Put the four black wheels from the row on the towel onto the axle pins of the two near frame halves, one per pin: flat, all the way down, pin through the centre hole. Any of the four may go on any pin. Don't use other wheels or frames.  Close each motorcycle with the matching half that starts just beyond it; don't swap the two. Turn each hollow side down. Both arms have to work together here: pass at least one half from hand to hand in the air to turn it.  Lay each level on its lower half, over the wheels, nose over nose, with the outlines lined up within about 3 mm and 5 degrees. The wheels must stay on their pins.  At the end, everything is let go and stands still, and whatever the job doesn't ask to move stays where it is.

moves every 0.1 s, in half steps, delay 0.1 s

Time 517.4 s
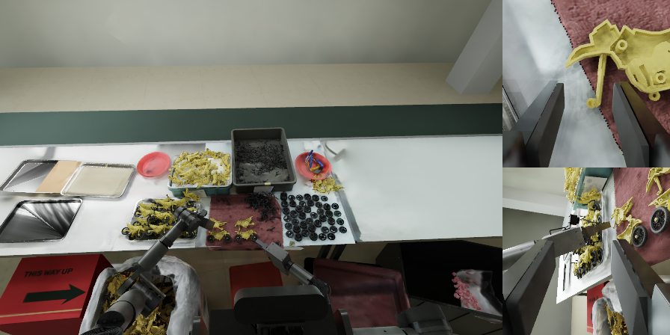C546 R512768390428518567526597503028e588777264 L447799433519590540590500457025e396752334

hold
hold
L504506502500494500500
L506514502500490500500
L508516499500494500500
L504516498500494500500
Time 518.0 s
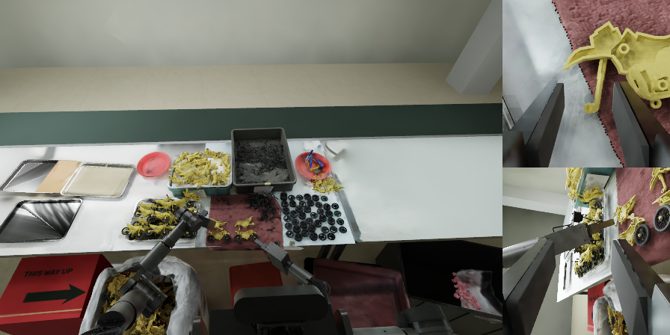C546 R511768390427517566526597503028e590777266 L448801433517590541592500461025e397753334

L502512500
L502508500
L500504500500500500495
L500502500500500500495
L500500500500500500492
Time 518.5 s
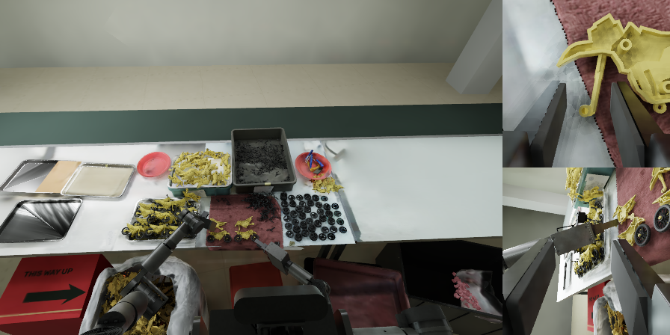C546 R511768390427517566526597503028e590777266 L448803433516589541593500463022e399754333

L500500500500500500492
L500500500500500500492
L500500500500500500493
L500500500500500500495
L500500500500500500495
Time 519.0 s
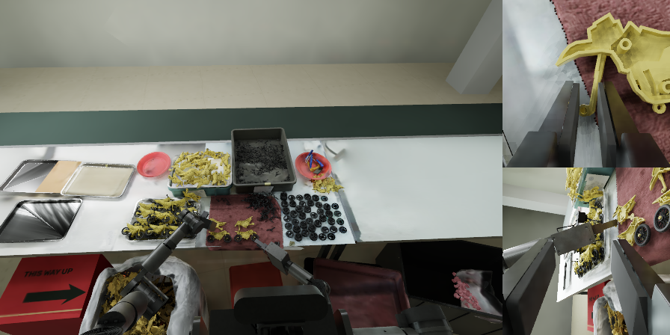C546 R511768390427517566526597503028e590777266 L448803433516589541593500463007e399754333

L500500500500500500495
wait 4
L500500500500500500506
hold
hold
hold
L500500500500500500524
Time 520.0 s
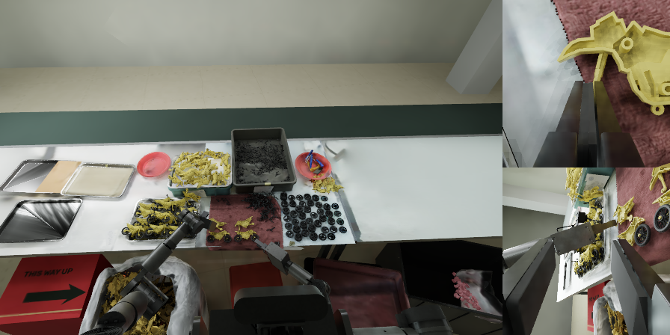C546 R511768390427517566526597503028e590777266 L448803433516589542593500463000e399754333

L500500500500500500524
L500500500500500500509
hold
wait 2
L500480500
L498460502
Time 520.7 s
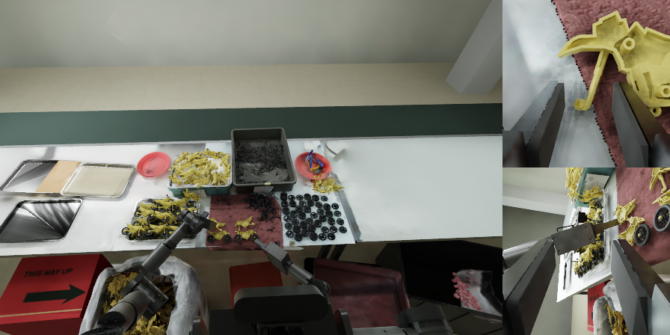C546 R511768390427517566526597503028e590777266 L448803433516590541593500463024e398753333

L492456505500510500500
L485462509500516500500
L488492505500506502500
L500518500502496502500
L508520497
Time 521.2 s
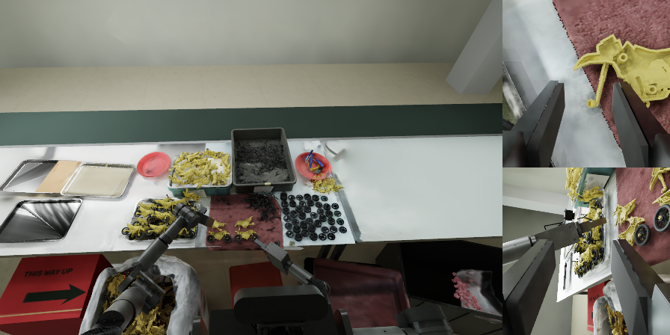C546 R511768390427517566526597503028e590777266 L446796434518590541591501458024e396750336

L506516494498498500500
L502506498
hold
hold
hold
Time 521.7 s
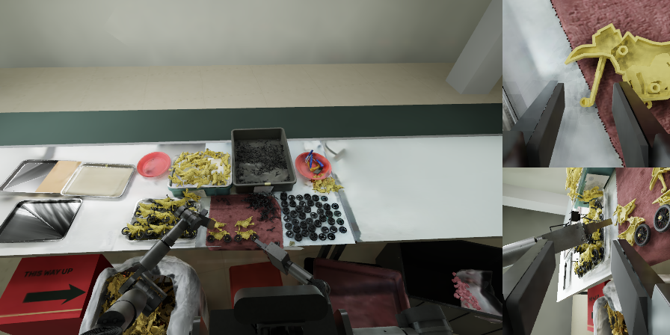C546 R511768390427517566526597503028e590777266 L447799433518590540591500459024e397752335

L500504502500496500500
L498508504500490500500
L498508504500492500500
L500504502
hold
hold
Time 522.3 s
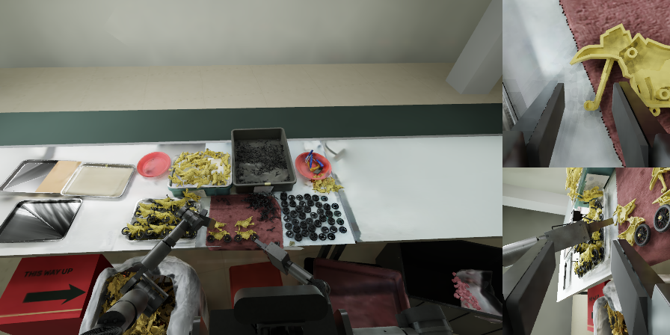C546 R511768390427517566526597503028e590777266 L447800434515590541593501464024e398752335

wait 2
L502506500500514500500
L506510500500528500500
L498512500500518502500
L494512502
L498510500
L500508498
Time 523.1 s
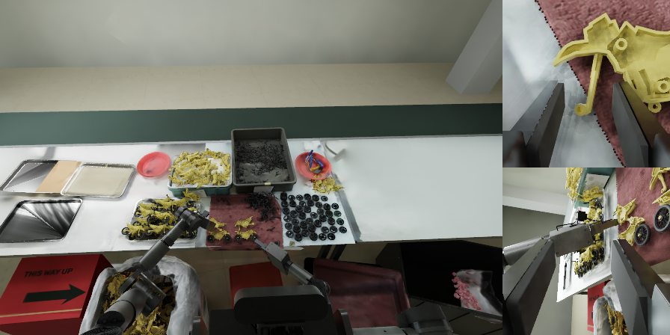C546 R511768390427517566526597503028e590777266 L448803433520590539588500452024e397751335

L500504500500500500495
L500500500500500500495
L500500500500500500492
L500500500500500500492
L500500500500500500492
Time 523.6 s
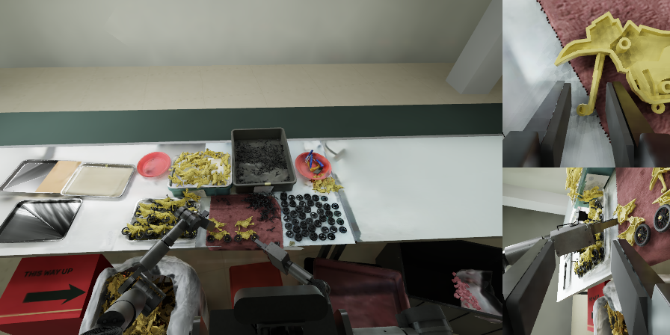C546 R511768390427517566526597503028e590777266 L448803434520590539588501452016e397751335

L500500500500500500494
L500500500500500500495
L500500500500500500495
L500500500500500500495
L500500500500500500495
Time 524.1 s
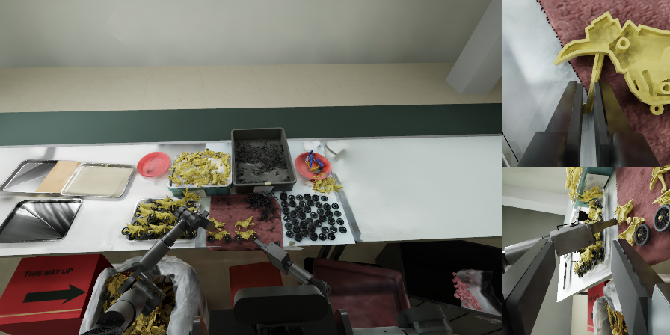C546 R511768390427517566526597503028e590777266 L448803434520590539588501452002e397751335

hold
hold
hold
L500500500500500500506
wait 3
L500500500500500500524
L500500500500500500524
L500500500500500500510
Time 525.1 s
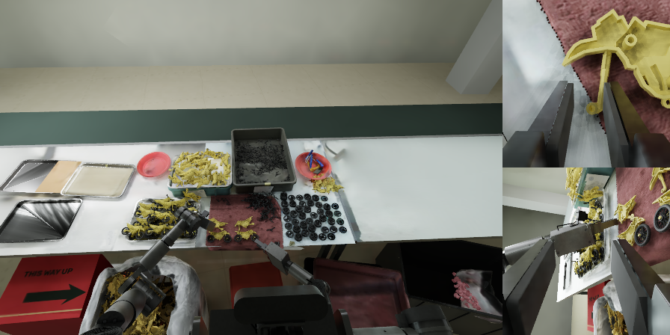C546 R511768390427517566526597503028e590777266 L448803434520590539588501452020e397751335

hold
hold
hold
L500486500
L498472500
L494468502500482500500
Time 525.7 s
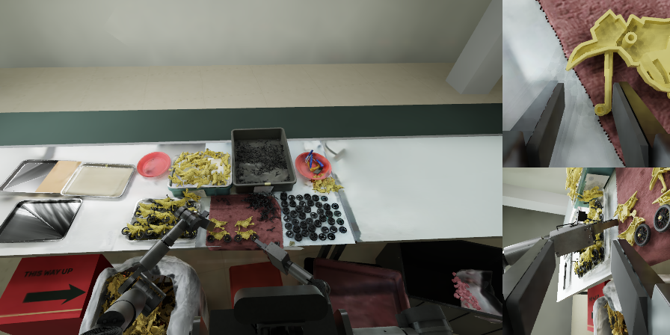C546 R511768390427517566526597503028e590777266 L448802433520590538588501452024e397752335

L488468499500464498500
L490478495500452498500
L488486493500444498500
L504504496500482498500
L518514503500522500500
